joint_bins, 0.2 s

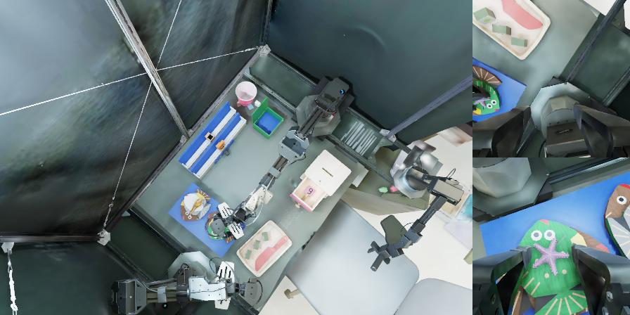R joints 1 51 -48 -20 48 32, 34 239 113, 23 63 -74, 93 -37 -2, 45. L joints -47 -39 34 0 95 12, -103 365 234, -1 0 -100, -50 86 1, 52. Camera -40 195 1511, 14 -17 -97, -78 -62 -1

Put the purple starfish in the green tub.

128 128 128 128 126 128 157 128 128 128 128 128 128 219
